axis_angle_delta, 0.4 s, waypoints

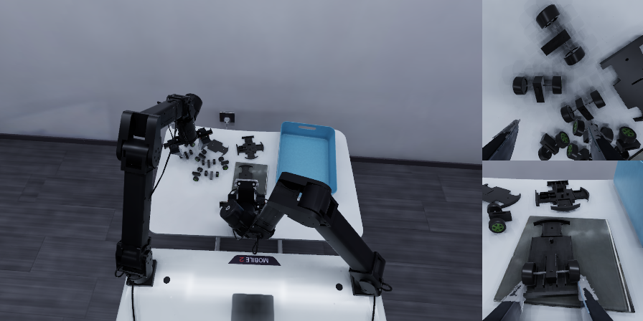R 302 26 14, 91 1 -42, 1 -100 0, 49. L 432 230 54, 1 3 -100, 42 -91 -2, 62. Camera -169 36 938, 54 1 -84, 4 -100 1

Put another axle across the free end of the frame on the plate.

right position: 0.0 0.0 0.0; rotation: 0.14 -0.75 -0.64 0.1; gripper: 4.2
left position: 1.5 2.6 -0.4; rotation: 0.07 -0.26 0.96 2.7; gripper: 6.0
